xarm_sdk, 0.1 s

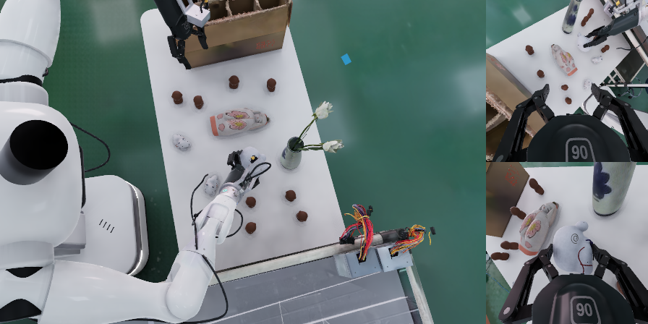R 472 101 67, 32 57 -76, 50 -78 -37, 89. L 354 401 287, 26 -48 -84, -59 -77 25, 96. Camera 404 -215 1333, 4 24 -97, 99 -15 0
right.set_servo_cartesian([472.2, 101.2, 67.4, -154.1, -32.6, 18.2])
right.set_gripper_position(767)
left.set_servo_cartesian([354.2, 401.0, 286.5, 163.2, -28.9, -29.2])
left.set_gripper_position(832)

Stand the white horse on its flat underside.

right.set_servo_cartesian([473.4, 90.2, 72.6, -158.2, -38.1, 27.4])
right.set_gripper_position(413)
left.set_servo_cartesian([354.2, 401.2, 286.5, 163.2, -28.9, -29.2])
left.set_gripper_position(837)
